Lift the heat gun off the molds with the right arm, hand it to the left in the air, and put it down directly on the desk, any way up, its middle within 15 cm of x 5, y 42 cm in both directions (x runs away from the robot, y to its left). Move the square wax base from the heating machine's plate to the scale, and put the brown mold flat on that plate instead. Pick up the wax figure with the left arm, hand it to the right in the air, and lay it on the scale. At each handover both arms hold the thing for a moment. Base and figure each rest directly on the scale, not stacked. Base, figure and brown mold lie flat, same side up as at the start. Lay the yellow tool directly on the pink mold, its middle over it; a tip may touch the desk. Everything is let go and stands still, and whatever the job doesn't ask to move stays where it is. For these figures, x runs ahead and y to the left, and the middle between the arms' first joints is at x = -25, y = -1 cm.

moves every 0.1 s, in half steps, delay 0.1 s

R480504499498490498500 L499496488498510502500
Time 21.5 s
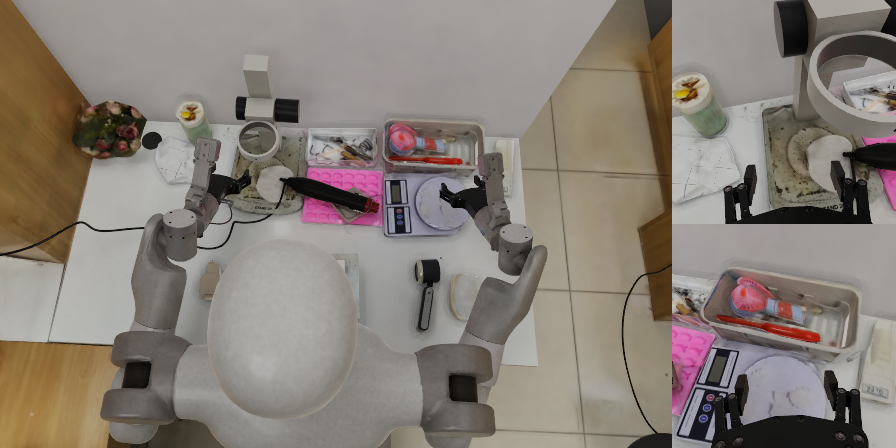C570 R575776376481559579597499524071e565768254 L445774383519558579598498479071e409765261

R462508500496480496500 L499490476498520502500
R452512500494474496500 L492486468498528504500
R450512500494472496500 L492486462496532506500
R448510500494470494500 L490484461496534508500e392424493
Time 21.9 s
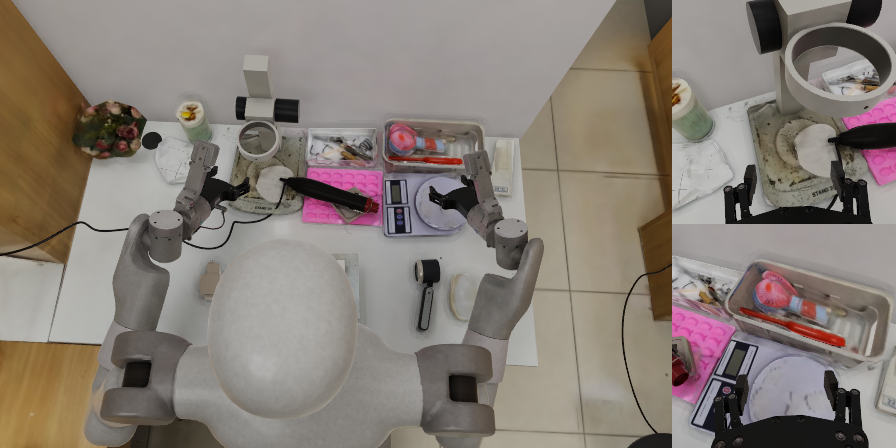C570 R565778376469562572592498540071e570766256 L446771376533560573592498460071e397758260

R448510500496470494500 L494484462498534506500e394412495
R450510502496472494500 L492488464498534508500
R450512502494472494500 L500490464496536506500
R450510502494472494500 L501490468496534506500
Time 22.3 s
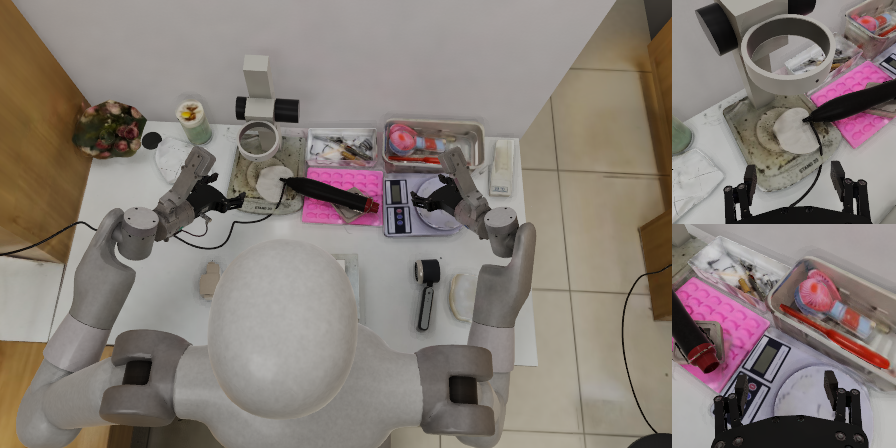C570 R554780376457566562581497559071e577764259 L447767368550563560577499437071e380743260

R450510502494472494500e547476528 L503492470498534506500
R450510502496472494500e549472532 L507492472498534506500
R456512500496472492500 L507494474498534506500
R452510502494472494500 L511492476498534506500
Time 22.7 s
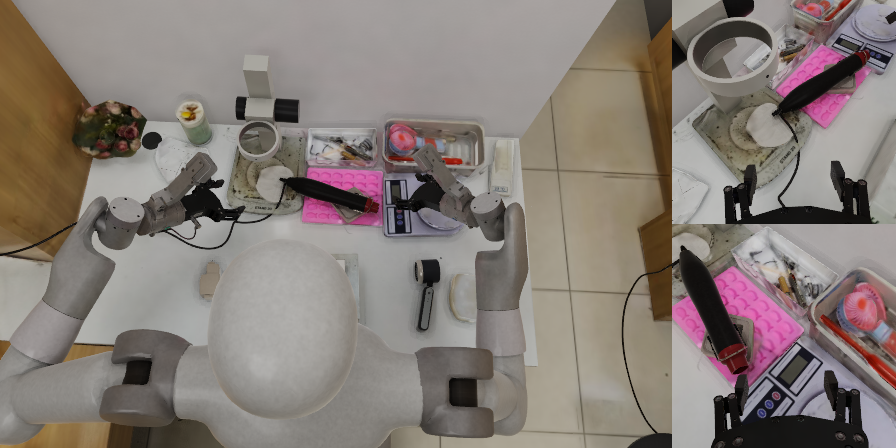C570 R543783375448569550567497574071e584759266 L450765362562565544559500419071e372731264

R450508502494472494500 L513492481498534506500
R452506504496472494500e534468550 L517490483500536504500
R452508504496472496500e536462552 L517490485500534504500
R482506505498484494500 L508494492500518504500
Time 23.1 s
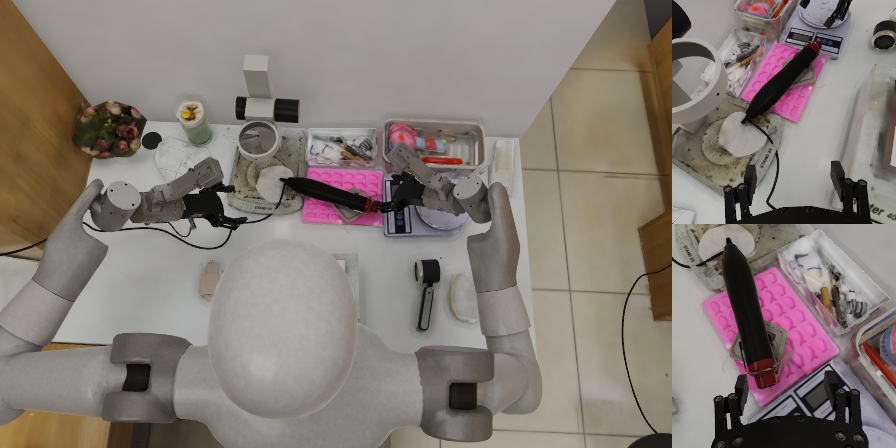C570 R532785375441573535550499587071e588755274 L453764357569568526535500406071e369724270

R480502505498486496500 L510492496502516502500
R470506501498482496500 L513494489500522502500
R468504503498484496500e514474537 L514492493500522502500
R482500503498490498500e521472525 L508494498500512502500
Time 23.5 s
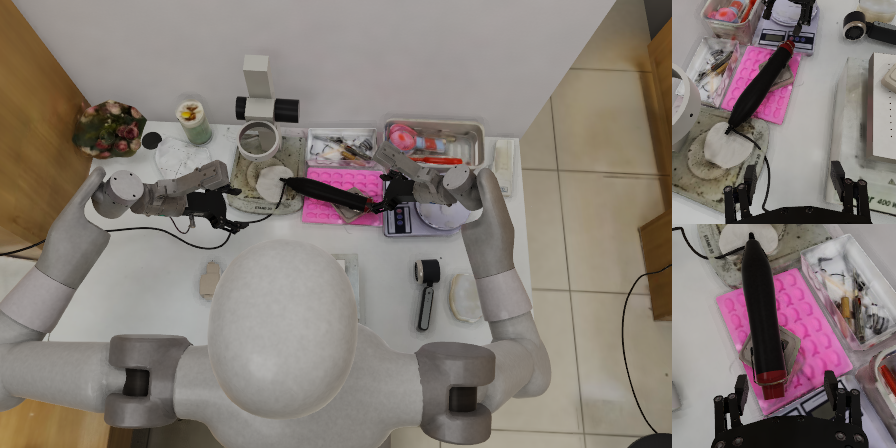C570 R525786375439574527540499592071e590752281 L456763354571569516522500402071e370724275

R496502504500492496500 L508496498500510500500
R490502504500492498500 L508498494500510500500
R484504499498492498500 L508496496500510500500
R486502501498492498500e513478521 L506498498500510500500e499488516
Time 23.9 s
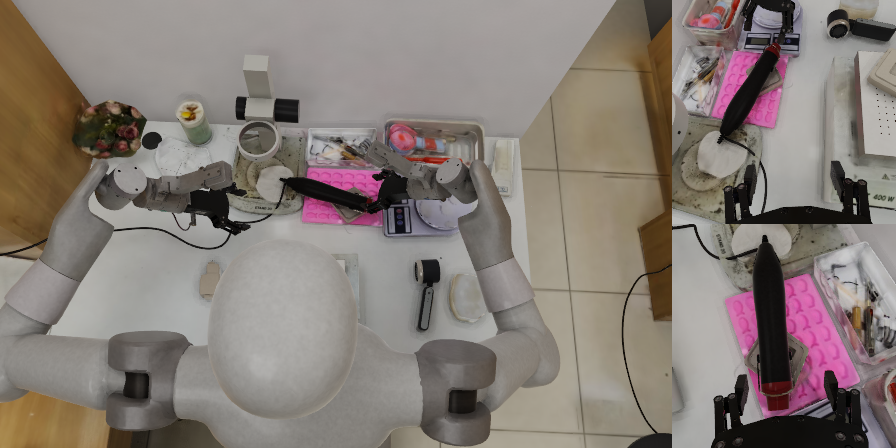C570 R524787375439576524535499594071e592748285 L457762353571569511515500401071e370725279

R486502501498492500500e517474521 L506498498500508500500e497484516
R498502504500494496500 L502498498500506502500
R494502504500494498500 L504496496500508502500
R492502502 L504498498500508502500
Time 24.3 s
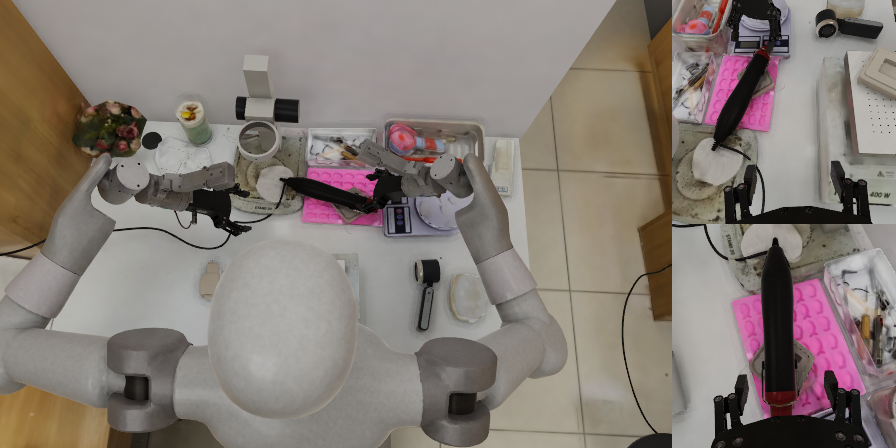C570 R521787375438576520530500595071e594745288 L458762352571570506509500400071e370724281

R494500502e508488508
Re510488506 Le496490502
R506500500 Le496488500
L496500504
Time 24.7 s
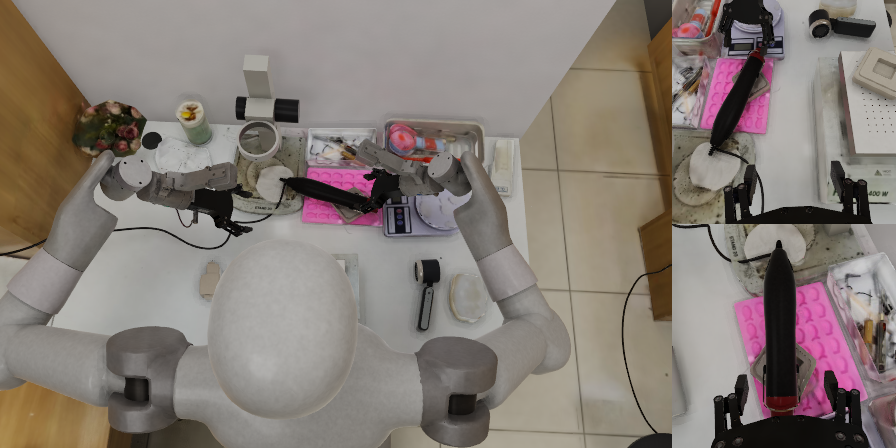C570 R520787375438576519530500595071e594744289 L459762352571570505507500400071e371723282

hold
hold
hold
hold
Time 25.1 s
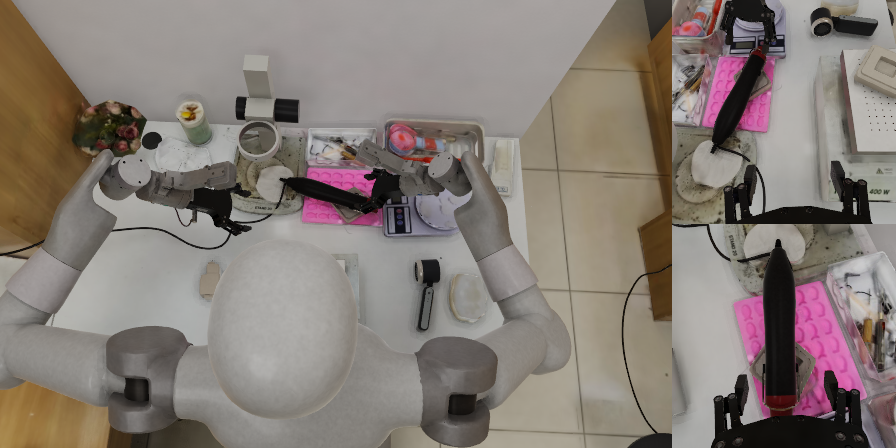C570 R520787375438576519530500595071e594744289 L459762353571570505507500400071e370723283

hold
hold
hold
R488516503
R476532507
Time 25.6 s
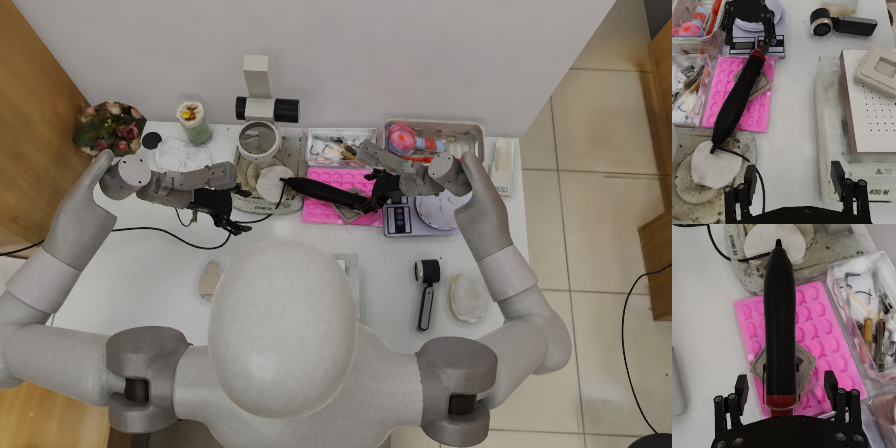C570 R520788375438576520530500595071e593745290 L459762353571570505507500400071e370723283

R464546506500502500500
R464546504
R470538501
R476530503498502500500
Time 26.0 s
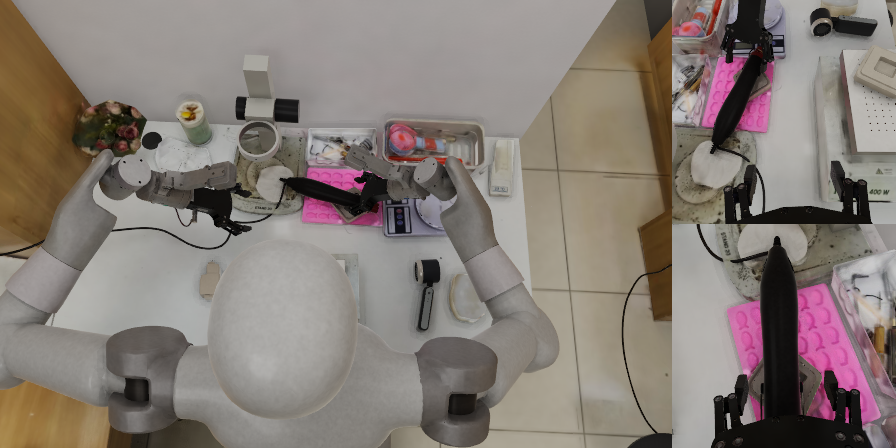C570 R514796377439576520531499595071e589748291 L459762353571570505507500400071e370723283

R480526505
R482524503
R486520503
R490514502
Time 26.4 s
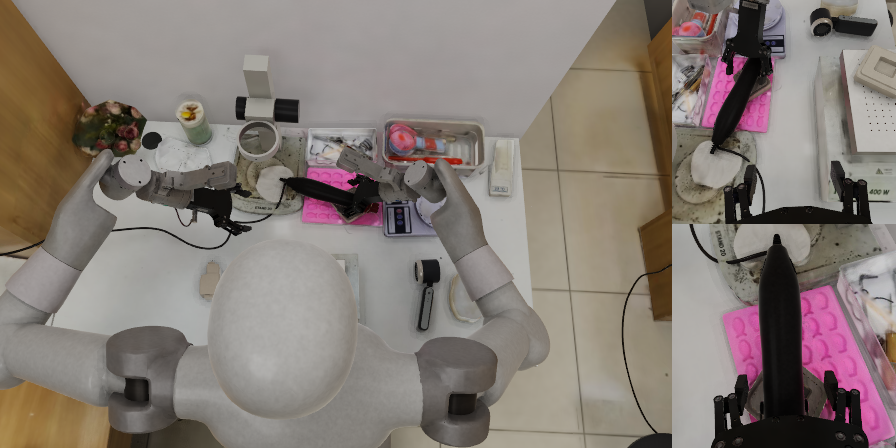C570 R510801378439577520532500595071e586749292 L459762353571570505507500400071e370723283

R490510502
R492510502
R492510502
R492512502
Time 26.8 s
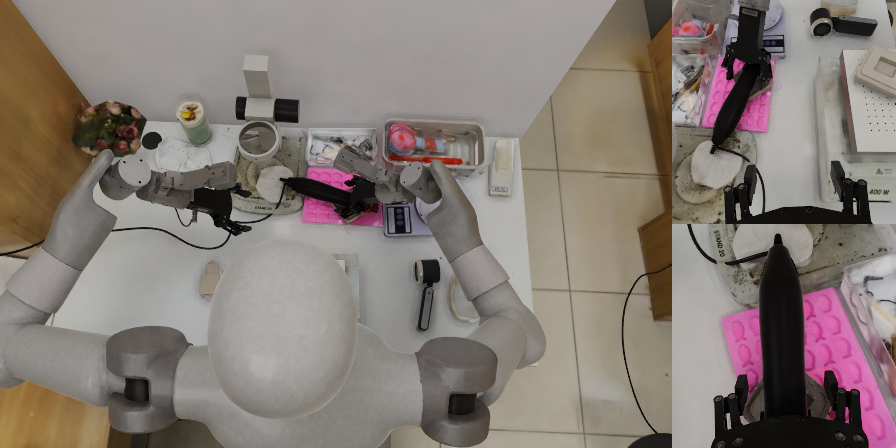C570 R509803378439577520532500595071e585750292 L459762353571570505507500400071e370723283

R490512502
R494508502
R498504502500500500460
R500502502500500500460
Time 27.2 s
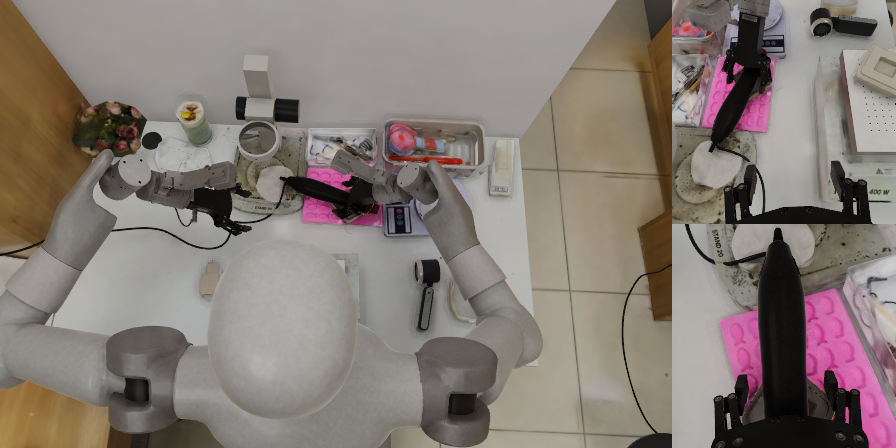C570 R508804378439577520532500595059e584751293 L459762353571570505507500400071e370723283

R498500500500500500460
R500500502500500500460
R500500502500500500460
R500500502502500500460
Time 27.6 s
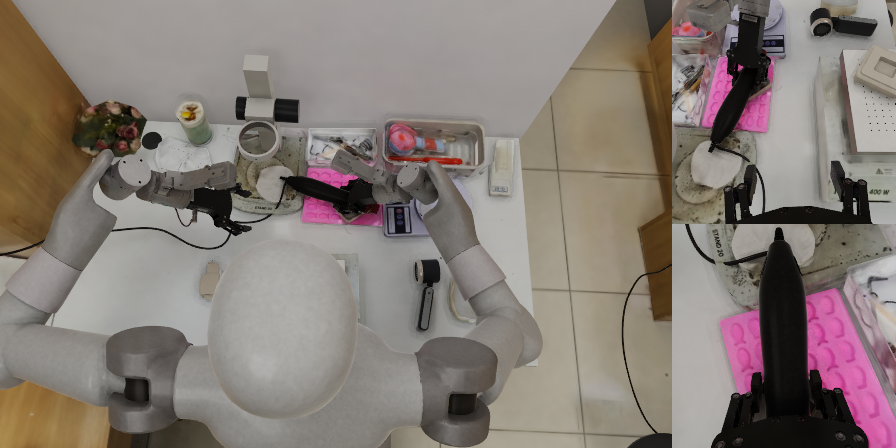C570 R508804378439577520532501595045e584751293 L459762353571570505507500400071e370723283

hold
hold
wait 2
R500478500
R498456498
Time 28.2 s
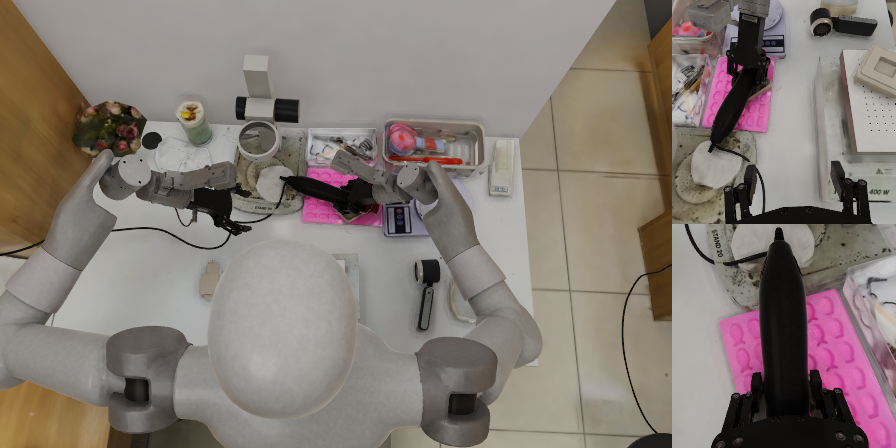C570 R508804378439577520532500595045e584750293 L459762353571570505507500400071e370723283

R487428485500492500490
R475414471500484500490
R462416454502474502490
R457424440502468502490
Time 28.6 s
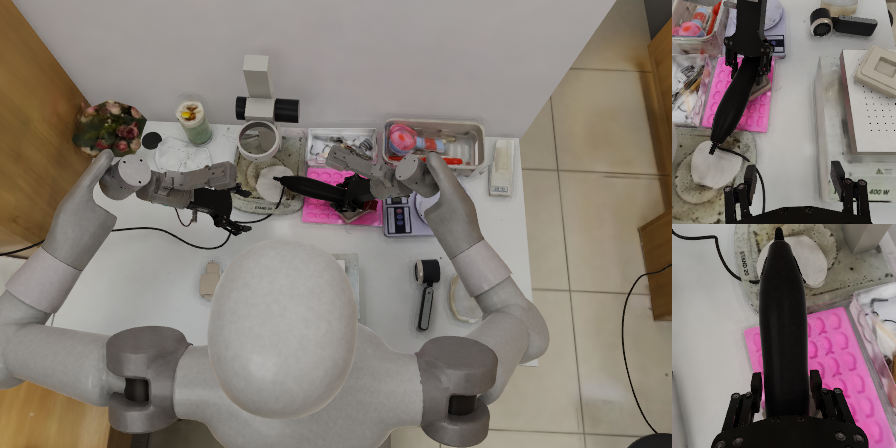C570 R503789372438577514522500598045e587746295 L459762353571570505507500400071e370723283

R453428434502466500490
R453428436502466500490e516454535
R459436444500470500490e516450537
R472444457502474498490
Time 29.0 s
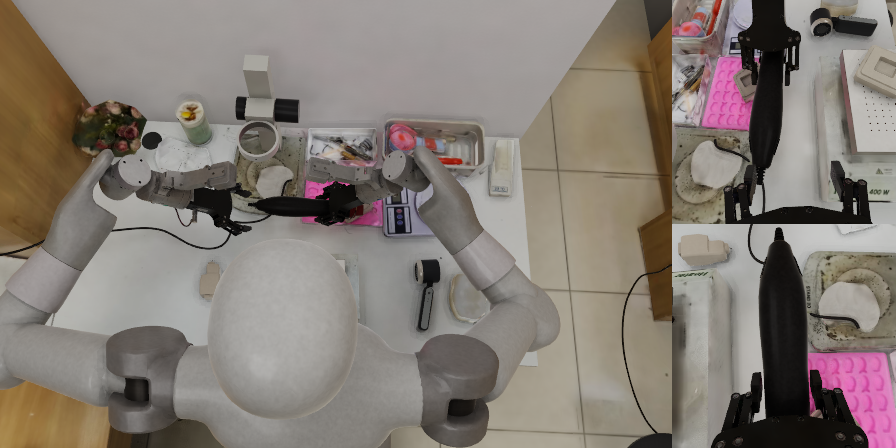C570 R494776358436577498499501600045e589741300 L459762353571570505507500400071e370723283

R483466477502486500490
R492486494
R498496498
R498496498
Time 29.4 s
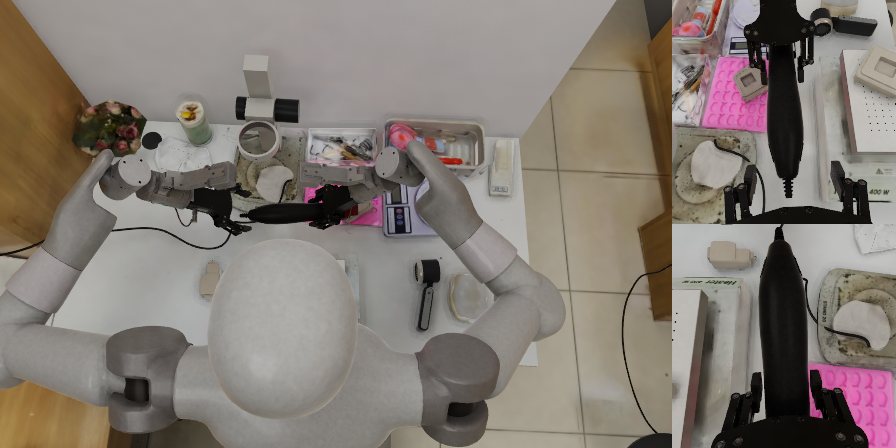C570 R492772355436577495493500600045e589738303 L459762353571570505507500400071e371724283

R498496498
R498496498
R498498498
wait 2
L520508503
L538516506
L556520505500500498500
L558518505
L548514502
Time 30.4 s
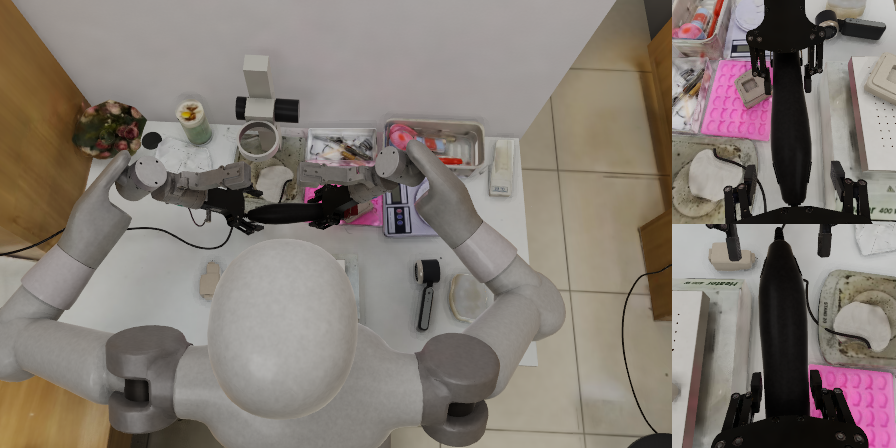C570 R492772355436577495493500600045e589738303 L467766354571570506508500400071e374728287

L538512502e511508521
L532512503e509504516
L526512503
L520510503
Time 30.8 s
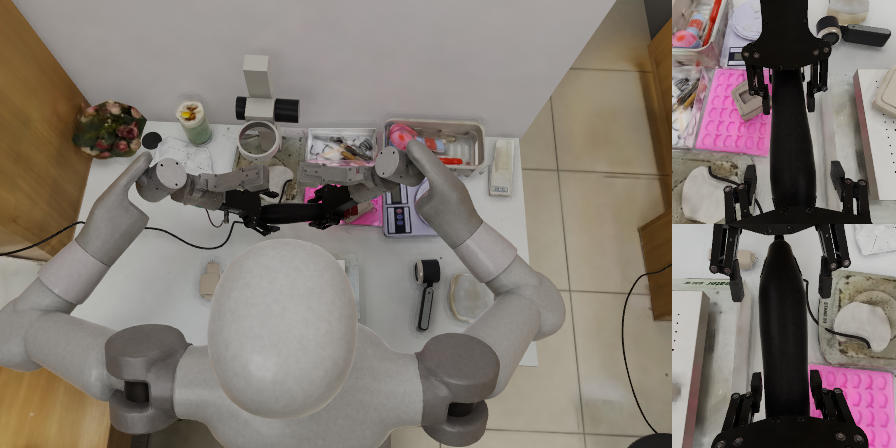C570 R492772355436577495493500600045e589738303 L474768355572570506508500400071e377730290

L514508501
L512508501
L512510501
L512510501
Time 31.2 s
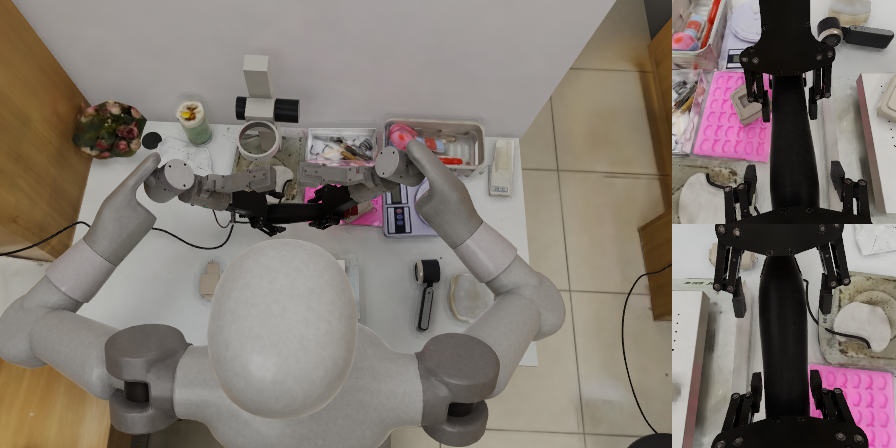C570 R492772355436577495493500600045e589738303 L476770355572570506508500400071e378732292

L512510501
L510508500
L506504500500498500460
L502502500500498500460
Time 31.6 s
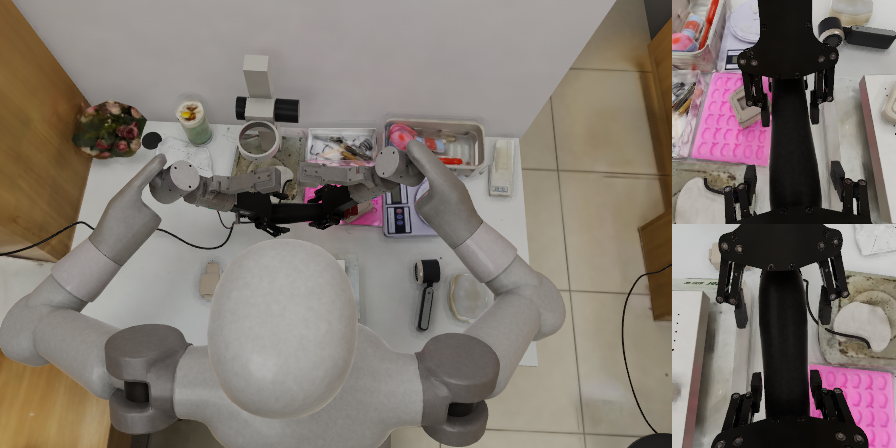C570 R492772355436577495493500600045e589737303 L477771356571570506509500400059e379733292

L502502496500500500460
L502500498500500500460
L502500498500500500460
L502500498500500500460
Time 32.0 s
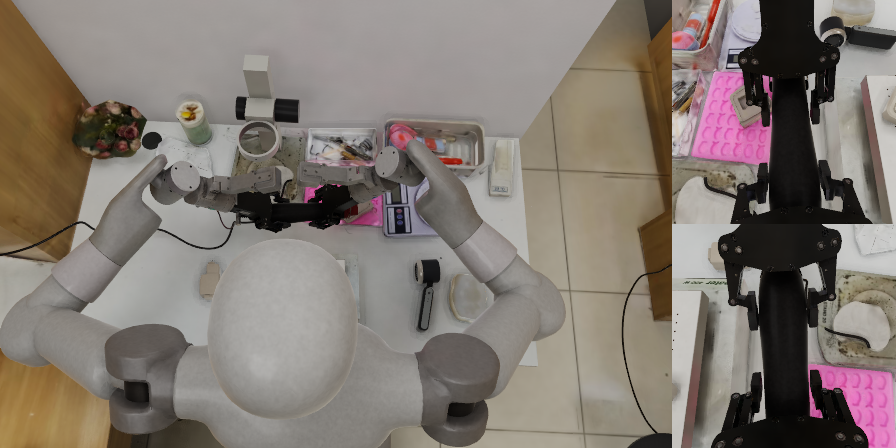C570 R492772355436577495493500600045e589737303 L478771355571570506509500400048e379733292

hold
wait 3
R500498498500500500527
R500498498500500500527
R500500500500500500523
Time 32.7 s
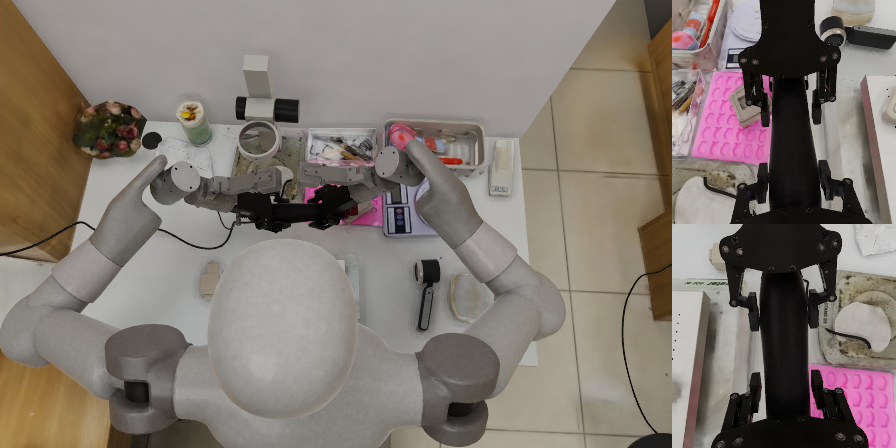C570 R491772355436576495492500600064e589737303 L477772355571570506509500400048e379733292

R504504504500502498507
R504504504
hold
hold
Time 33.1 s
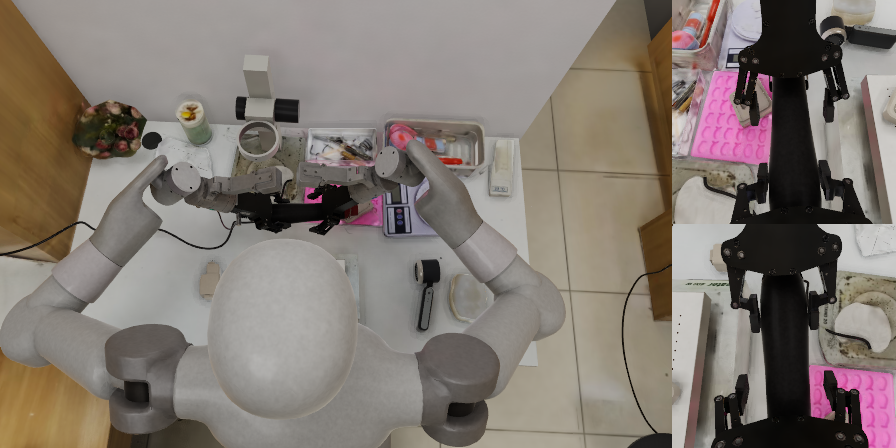C570 R492772355436577495493500600070e590737303 L478771355571570506509500400048e378732291

R514486501 L474500499500496500490
R526470501 L446502497500490500490
R528462495504492496500 L424508500500484502490
R525466487506486494500e529444513 L422508496500484500490
R521470485506484492500e529438515 L426508497500486502490
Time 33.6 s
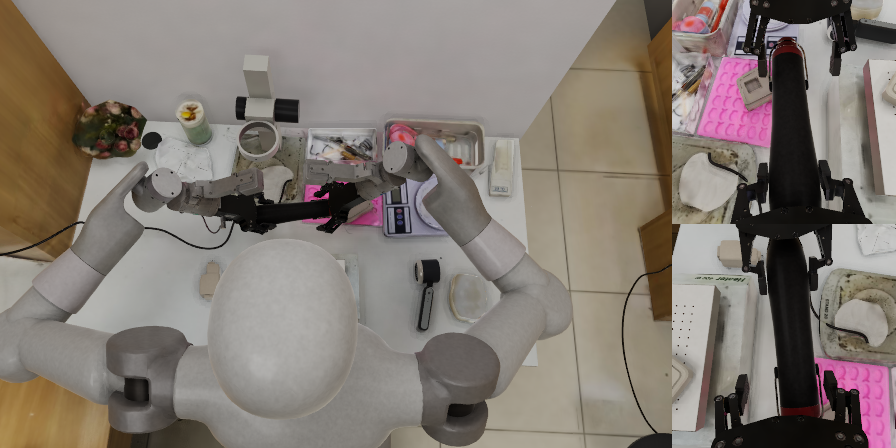C570 R495766353437577492487499599070e593732304 L466772354572569512517500401048e373727283

R521480487507484488493 L424510498500486502490
R505486480506482490493 L424508496500484502490
R499490478506480492495 L420514494500484504490
R497492476506480492495e505454518 L422516494500484502490
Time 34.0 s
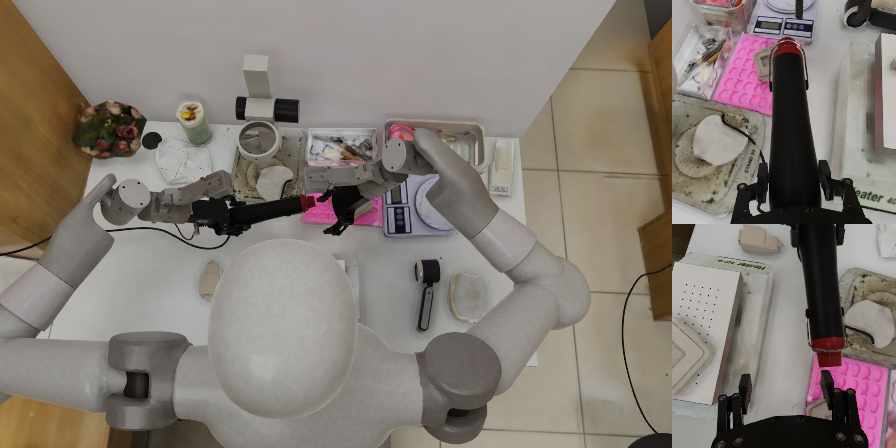C570 R498763349444582488475497597064e595724307 L451773354570569520527500404048e367715274

R495494478506480492500e505448520 L422520494498482502490
R501494482509480488500 L418522496498482504490
R499496488504488494500 L448516496498490504490
R495496486504488496500 L448520496498488504490
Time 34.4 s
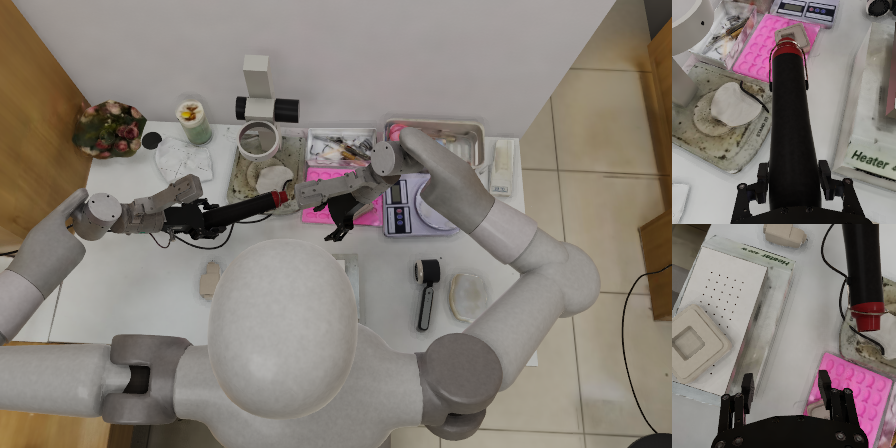C570 R497763345450586485463495593060e595717310 L438776353567569527537500407048e364699269

R495500478504484492500e499458516 L438522497500484502490
R493498474506480490500e495448520 L420532496498480506490
R500494490506488494500 L452520496498488504490
R497496488504488494492 L452522496498488504490
